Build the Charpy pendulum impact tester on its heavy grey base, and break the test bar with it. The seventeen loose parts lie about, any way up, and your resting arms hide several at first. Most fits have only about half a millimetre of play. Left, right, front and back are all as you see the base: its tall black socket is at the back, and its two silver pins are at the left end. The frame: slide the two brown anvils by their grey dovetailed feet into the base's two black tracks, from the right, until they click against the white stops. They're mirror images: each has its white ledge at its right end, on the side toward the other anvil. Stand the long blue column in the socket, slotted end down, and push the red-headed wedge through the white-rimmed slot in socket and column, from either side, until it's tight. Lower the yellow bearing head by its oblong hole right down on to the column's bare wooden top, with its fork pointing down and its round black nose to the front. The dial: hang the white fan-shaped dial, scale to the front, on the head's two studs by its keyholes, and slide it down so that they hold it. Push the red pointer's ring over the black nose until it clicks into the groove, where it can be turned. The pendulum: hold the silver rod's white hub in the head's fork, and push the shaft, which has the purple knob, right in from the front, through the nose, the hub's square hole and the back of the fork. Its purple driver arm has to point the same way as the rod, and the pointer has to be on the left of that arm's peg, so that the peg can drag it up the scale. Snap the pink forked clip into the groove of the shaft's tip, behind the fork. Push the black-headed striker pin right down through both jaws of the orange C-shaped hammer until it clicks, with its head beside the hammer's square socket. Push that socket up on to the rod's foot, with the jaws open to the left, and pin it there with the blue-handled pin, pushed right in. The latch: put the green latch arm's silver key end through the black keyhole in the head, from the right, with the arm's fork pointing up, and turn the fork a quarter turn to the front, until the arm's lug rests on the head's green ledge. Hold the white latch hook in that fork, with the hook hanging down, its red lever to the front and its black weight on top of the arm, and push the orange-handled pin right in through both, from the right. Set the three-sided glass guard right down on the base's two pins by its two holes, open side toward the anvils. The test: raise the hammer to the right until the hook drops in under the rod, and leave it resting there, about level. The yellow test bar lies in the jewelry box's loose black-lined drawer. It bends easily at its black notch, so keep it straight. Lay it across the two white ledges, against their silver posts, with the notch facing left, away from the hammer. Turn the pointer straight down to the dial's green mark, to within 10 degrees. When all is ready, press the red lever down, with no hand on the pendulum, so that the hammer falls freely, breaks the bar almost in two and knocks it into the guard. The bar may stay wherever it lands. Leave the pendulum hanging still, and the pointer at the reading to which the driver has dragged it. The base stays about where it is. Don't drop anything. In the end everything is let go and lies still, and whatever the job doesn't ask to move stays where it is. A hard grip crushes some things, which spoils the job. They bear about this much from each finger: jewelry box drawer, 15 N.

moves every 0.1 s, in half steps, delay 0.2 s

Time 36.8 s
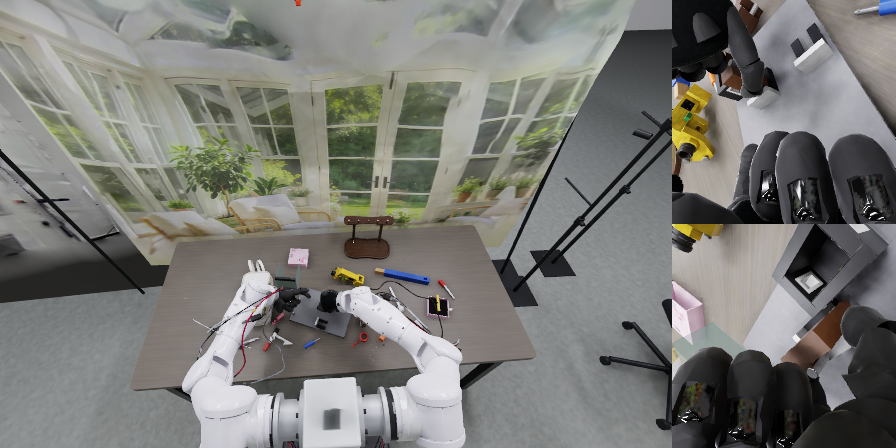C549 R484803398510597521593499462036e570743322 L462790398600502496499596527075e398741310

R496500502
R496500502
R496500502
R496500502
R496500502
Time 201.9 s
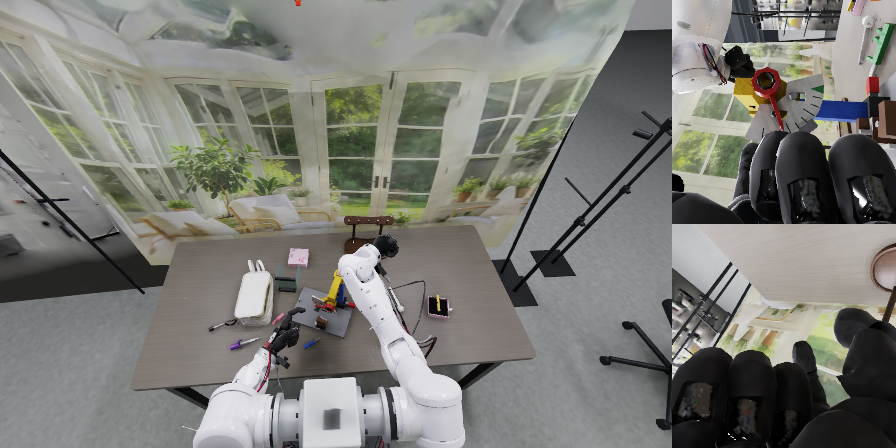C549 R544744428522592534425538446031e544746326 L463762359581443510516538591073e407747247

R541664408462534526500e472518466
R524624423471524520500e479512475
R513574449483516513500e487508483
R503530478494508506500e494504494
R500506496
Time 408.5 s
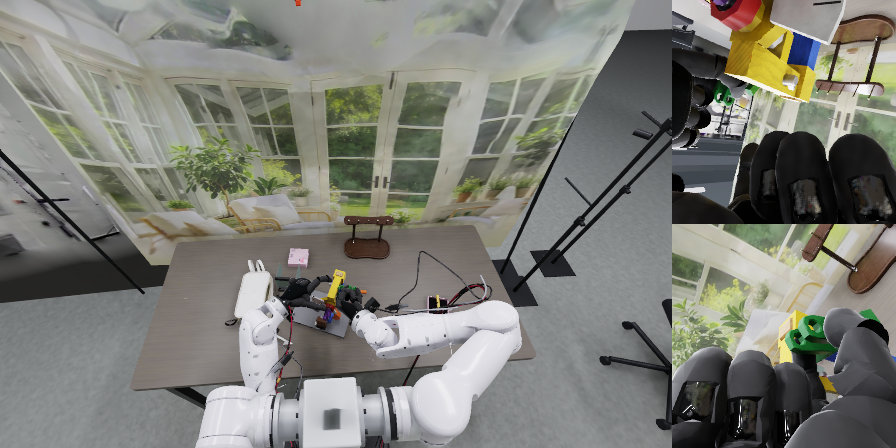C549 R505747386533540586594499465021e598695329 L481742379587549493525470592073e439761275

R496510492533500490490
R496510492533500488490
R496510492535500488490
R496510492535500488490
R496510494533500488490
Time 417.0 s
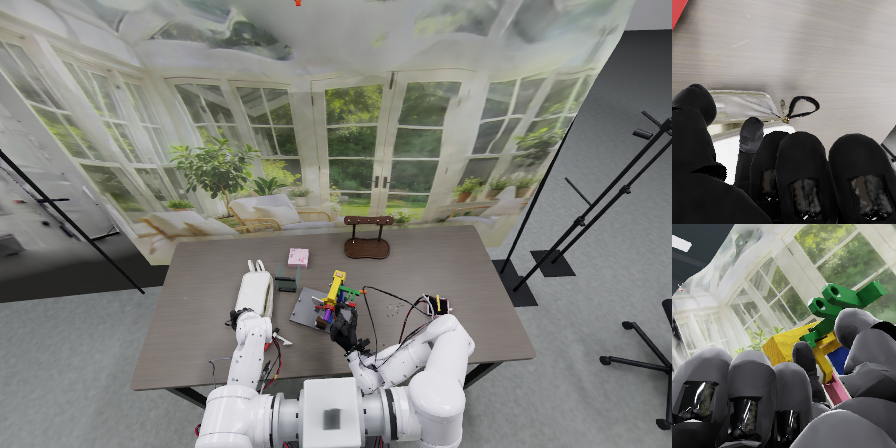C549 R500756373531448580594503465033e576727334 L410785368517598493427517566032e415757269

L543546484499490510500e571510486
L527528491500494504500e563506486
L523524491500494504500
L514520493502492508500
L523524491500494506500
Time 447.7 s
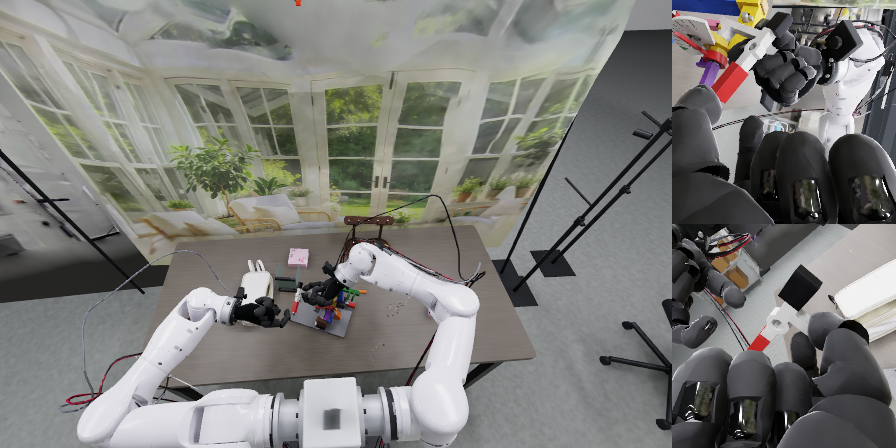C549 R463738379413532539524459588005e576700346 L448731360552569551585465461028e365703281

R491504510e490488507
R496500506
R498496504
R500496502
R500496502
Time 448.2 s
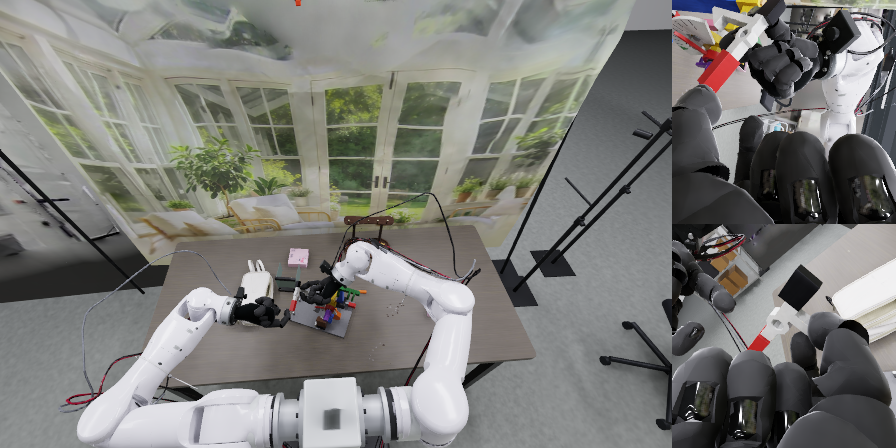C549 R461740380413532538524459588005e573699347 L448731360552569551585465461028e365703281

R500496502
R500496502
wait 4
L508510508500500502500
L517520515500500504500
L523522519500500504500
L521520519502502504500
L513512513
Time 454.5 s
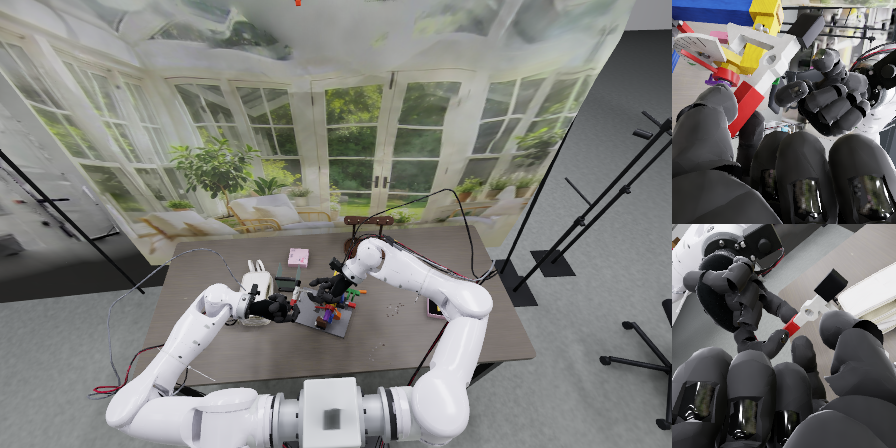C549 R470730377413531539525460588022e583694342 L455740367550571551586468460013e369715289

R573498520475520523500
R571498520475520521500
R571498520473520521500
R571498520473520521500
R571502520475520521500
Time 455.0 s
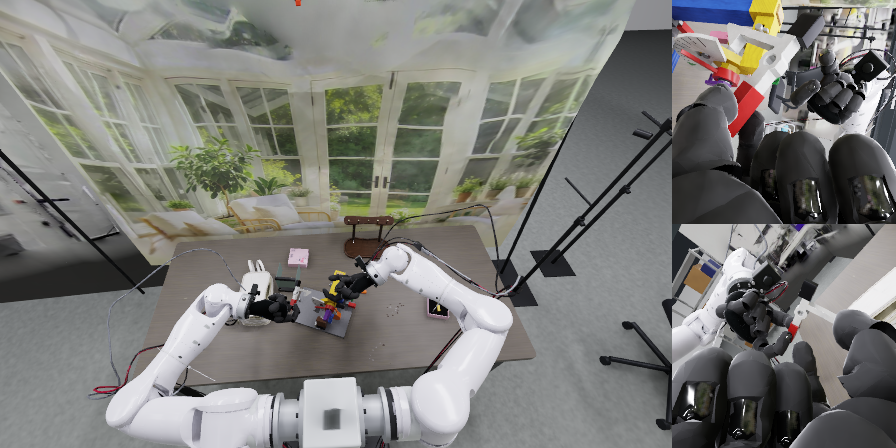C549 R486728381415524546544486589032e594698333 L455740367550571551586468460013e369715289

R569504518475520521500
R565506518473520519500
R561510517473520519500
R557512517473520519500
R551518517471520516500
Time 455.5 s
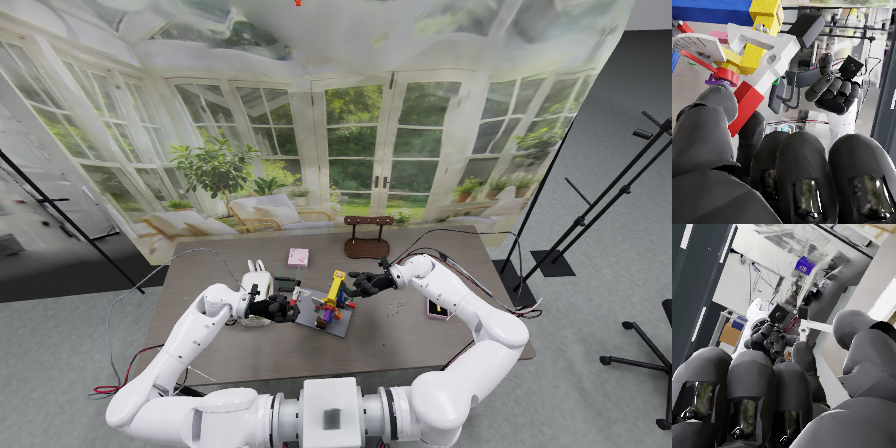C549 R502726386419519556559516579032e602701324 L455740367550571551586468460013e369715289

R547520515471520516500
R543522514471520516500
R543524514469520514500
R541524514469520514500
R539524514471520514500
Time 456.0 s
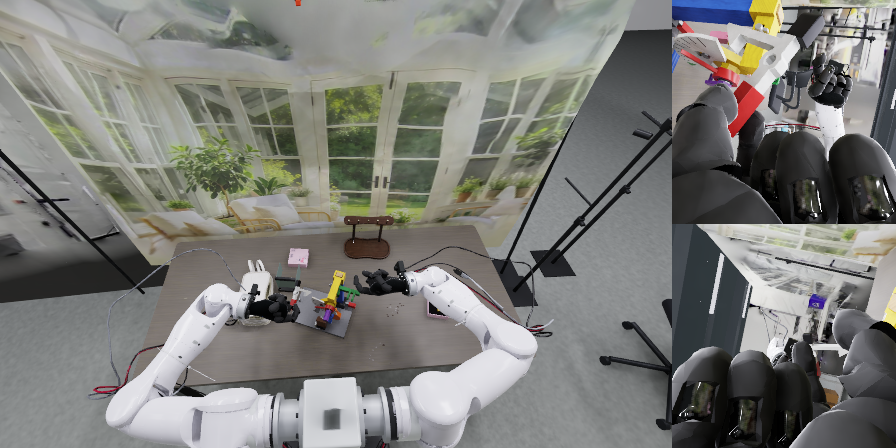C549 R513728390426521563565542563032e605704318 L455740367550571551586468460013e369715289

R535526512471520514500
R535528512469520514500
R533530510467518514500
R531530512469518514500
R527530512469518514500
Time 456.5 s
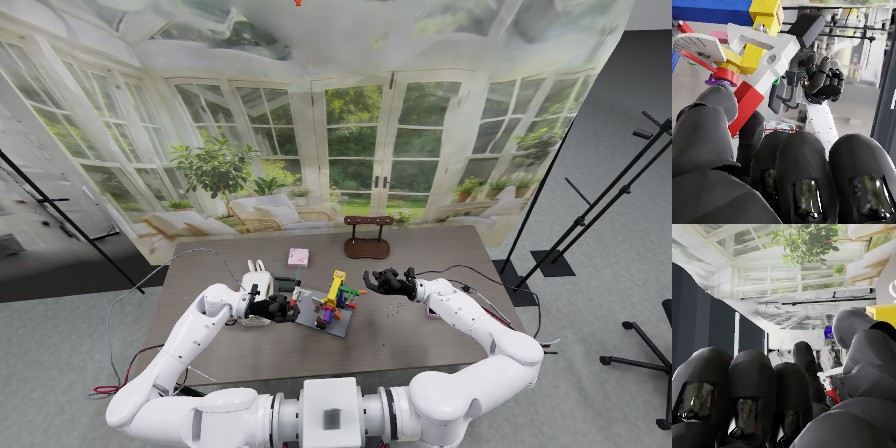C549 R523733395435529570567566534032e608705312 L455740367550571551586468460013e369715289

R525532511467518514500
R524534509467518512500
R524534509467518512500
R522534509467516512500
R519534511467516512500
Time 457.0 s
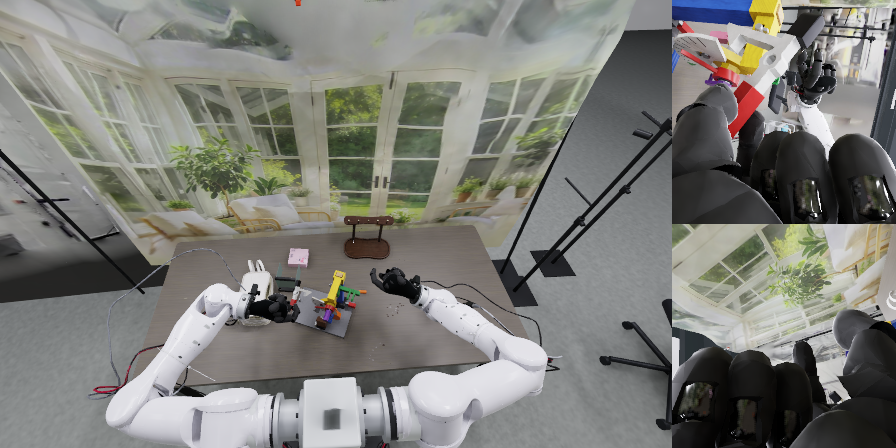C549 R531739399443541571560580503032e609705308 L455740367550571551586468460013e369715289

R519534511467516512500
R518534509467516512500
R517536511467516512500
R513538511467516512500
R511540511467514512500
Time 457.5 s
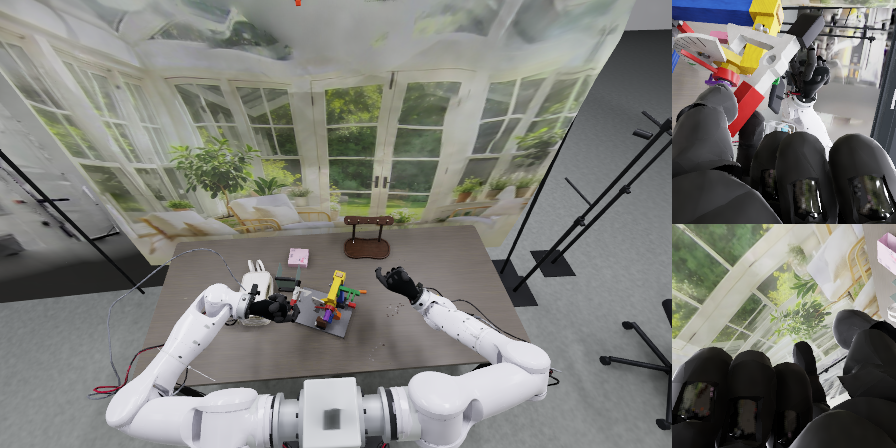C549 R536747403448554566548582470032e610705306 L455740367550571551586468460013e369715289

R508542508467514512500
R507544510467514512500
R501544510467512514500
R501544512465512514500
R501544512465512512500
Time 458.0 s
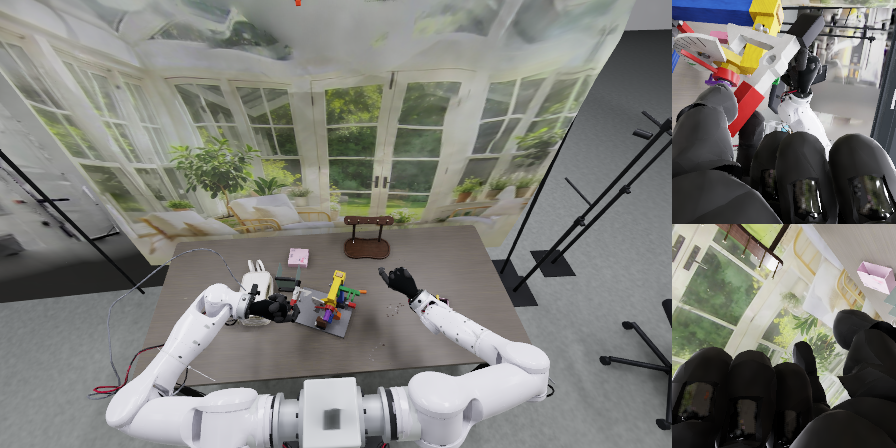C549 R540757407449566555533574441032e610706305 L455740367550571551586468460013e369715289

R499546514467512512500
R497548514467512514500
R491552514467512514500
R487556513467512514500
R479562515467510514500
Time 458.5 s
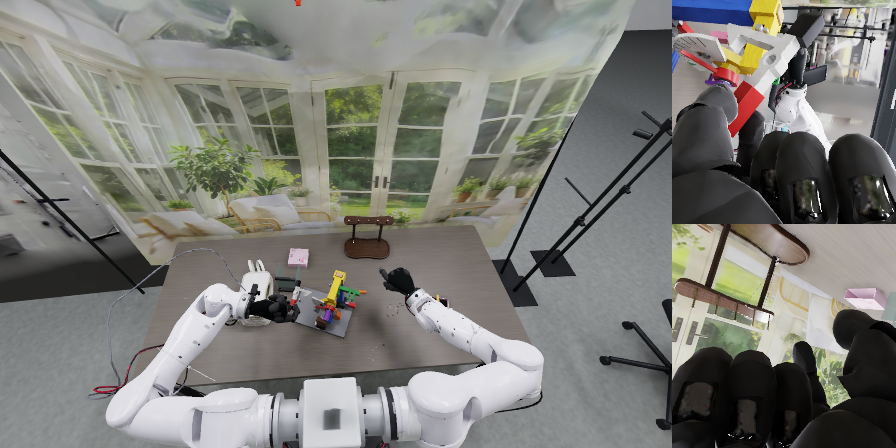C549 R541767410447574541518557420032e609708308 L455740367550571551586468460013e369715289

R477566515467510514500
R473568515469510516500
R471568512469508516500
R480546507479504509500
R481540509482504507500
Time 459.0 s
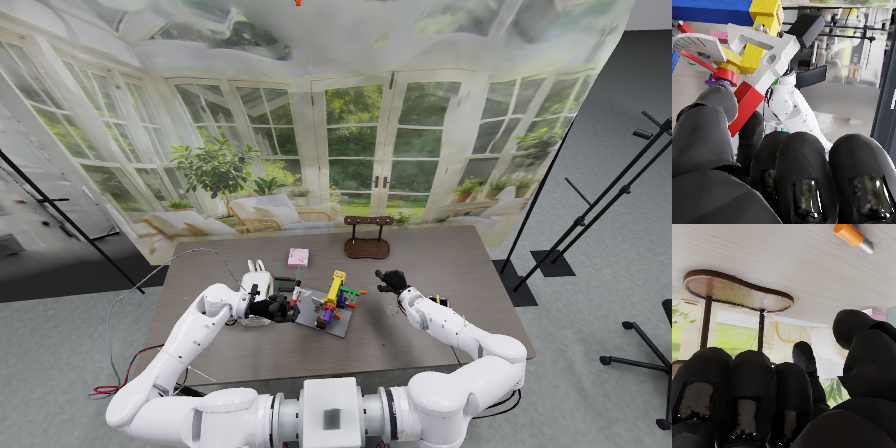C549 R536784414439576523502530405032e603715314 L455740367550571551586468460013e369715289

R481544511479506511500
R477546509479506511500
R486528503490504505500
R488522503492502504500
R490524503490504505500
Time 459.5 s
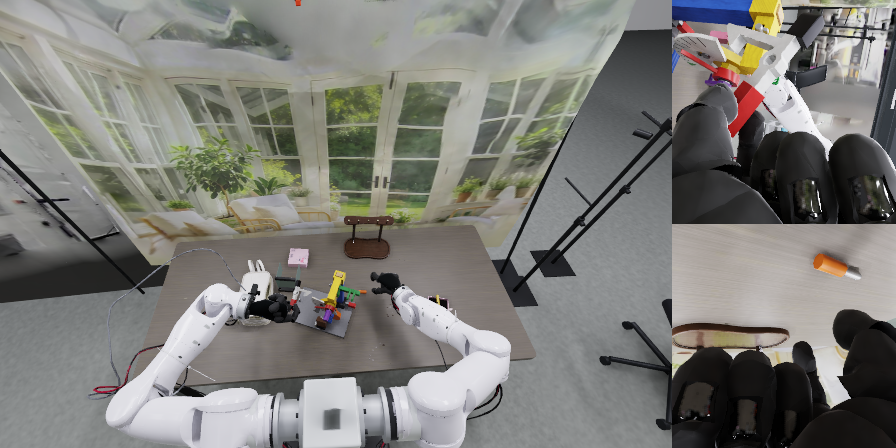C549 R532794416434574513495514401032e598720319 L455740367550571551586468460013e369715289

R488524503490504505500
R490520503492502504500
R492516504492500504500
R492516502492502504500
R492514504494502504500
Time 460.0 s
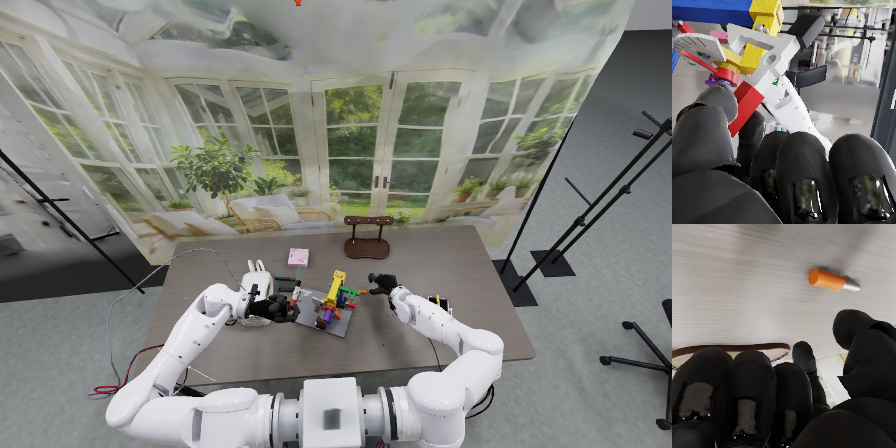C549 R530799417432573509492505400032e595723321 L455740367550571551586468460013e369715289

R492514504494502504500
R494512502
R496508500
R496504498
hold
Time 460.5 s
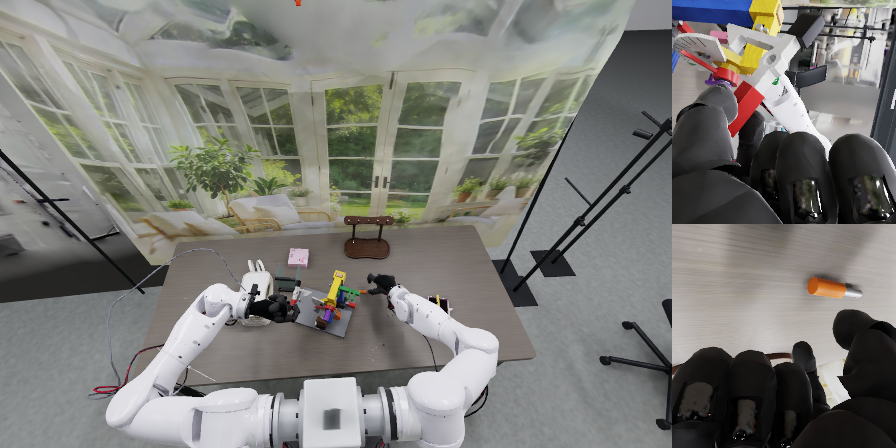C549 R529802418430572507491500400032e592724322 L455740367550571551586468460013e369715289

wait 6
R498506500
R494510500500498502500
R494514500
R496516502
R496512500
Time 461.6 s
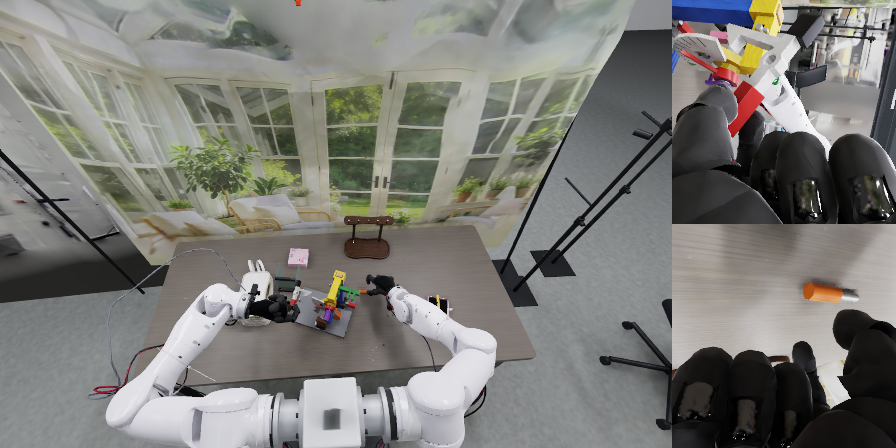C549 R528803418430571506491500400032e591725323 L455740367550571551586468460013e369715289

R494512500
R496514500500498500500
R494516500
R496518500
R494512500500498500500
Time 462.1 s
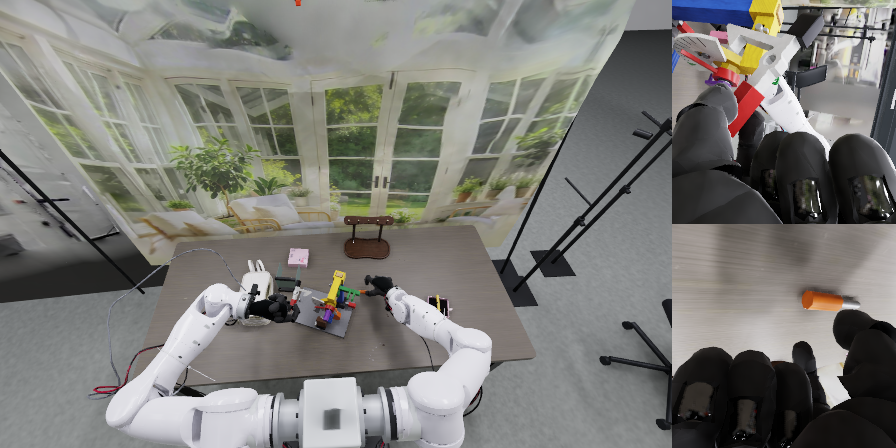C549 R526806418429570506492500400032e589727323 L455740367550571551586468460013e369715289

R496512498
R496514500
R494516500
R494512500
R496512500
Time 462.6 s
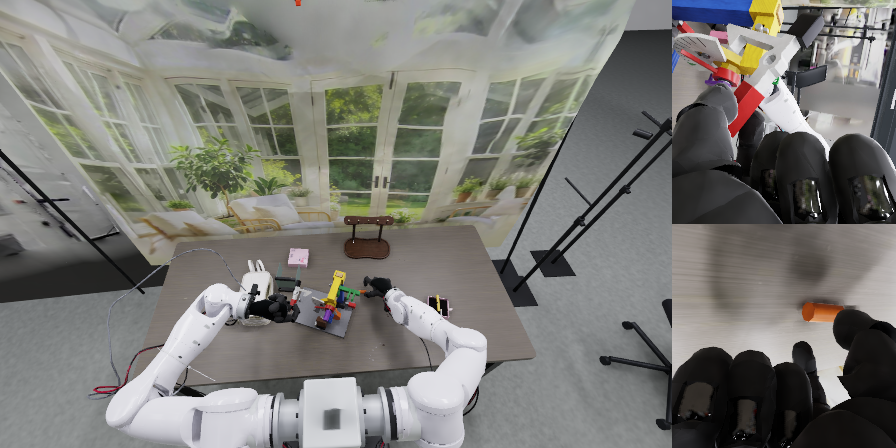C549 R525809418429570505493500400032e587729324 L455740367550571551586468460013e369715289

R496514498
R494516498
R496512498
R498508500500500500489
R498506500500500500489
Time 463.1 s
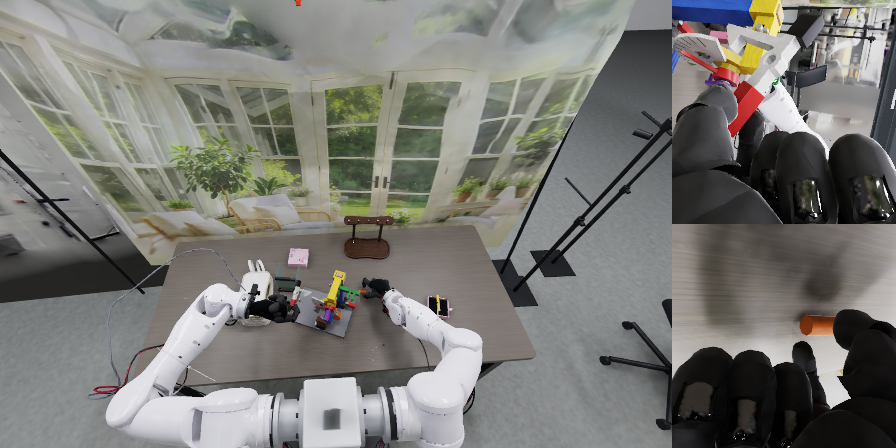C549 R523812418429570505493500400032e584730325 L455740367550571551586468460013e369715289

R498508500500500500494
R498508500
R500506498
hold
hold
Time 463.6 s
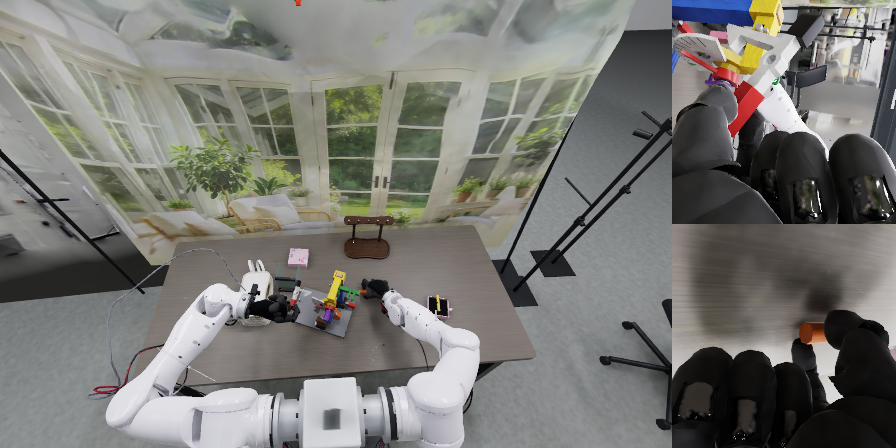C549 R523813418429570505493500400023e583731325 L455740367550571551586468460013e369715289

hold
R500500500500498498479
R500500500500500498479
R504502500498500498492
R504502500498500500492
R504502500500500500492
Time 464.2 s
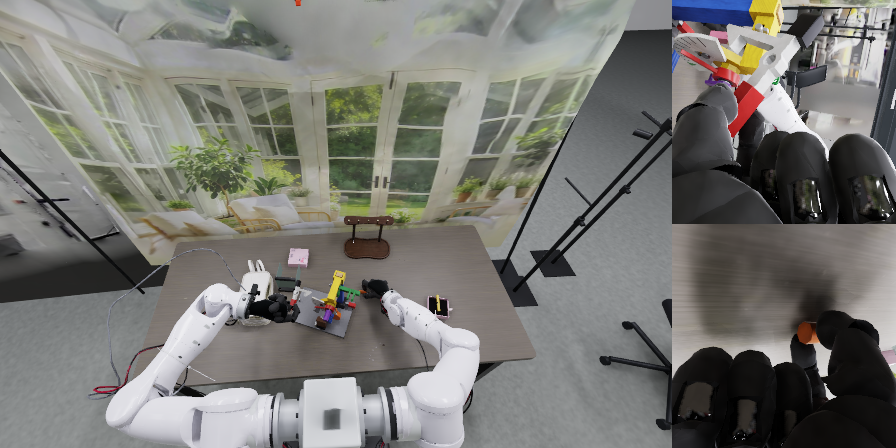C549 R522813418429570505493500400012e583731325 L455740367550571551586468460013e369715289

hold
hold
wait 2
R500480500 L478476497496488506491
R502456500 L458450492493476510491
R512430495492500504492 L447438487495474514491
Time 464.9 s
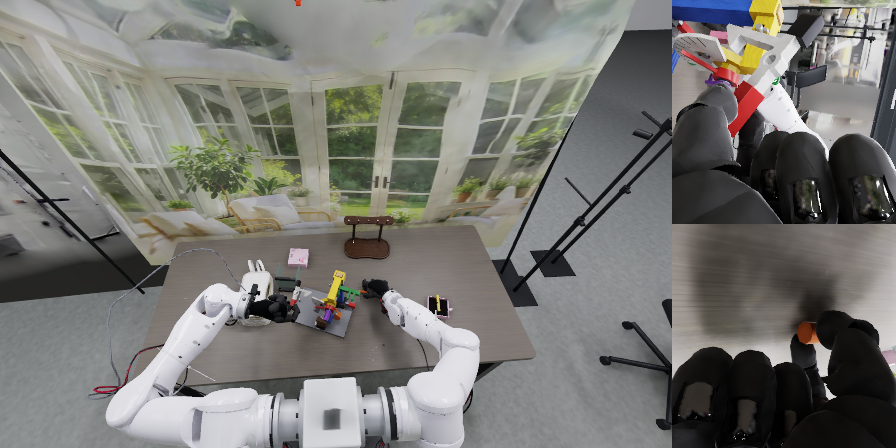C549 R523813418429570505493500400012e584730325 L455739367549571551587468462013e369712288

R523416489484502507492 L447442483495474514491
R537416484478502507492 L455444481493474520491
R541418480475502509492 L463452478490474528491
R541422480475502509492 L483458475490478530491
R539426480473502509492 L499462476492482530491
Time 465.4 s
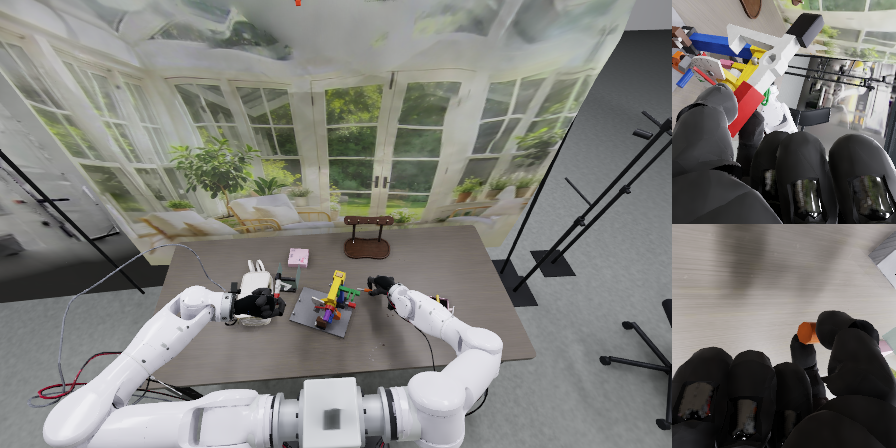C549 R528801414428569496492487401012e594722322 L444725365530577556595474483013e364681277

R525446487484502507492 L507474482495490520491
R523444487482502507492 L529482484495496522491
R524442473471502508492 L547490481490498528491
R521446489484502507492 L545490483495502520491
R517448487484502507492 L551502485493508512491
